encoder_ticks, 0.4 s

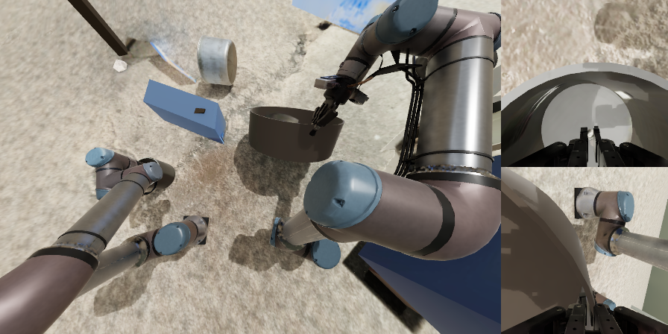R joints 75 -71 68 -34 -78 -100, 420 -217 367, -69 42 -59, -65 -1 76, 6. L joints 111 -93 138 -134 -90 -8, 281 551 60, 0 0 -100, -50 87 0, 9. Camera 152 -31 837, 25 5 -97, 6 -100 -4
2901,1240,2821,1661,1163,910,6,3311,985,3616,529,1025,1954,9

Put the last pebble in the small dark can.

2899,1231,2838,1647,1167,909,0,3310,1007,3628,494,1025,1952,26
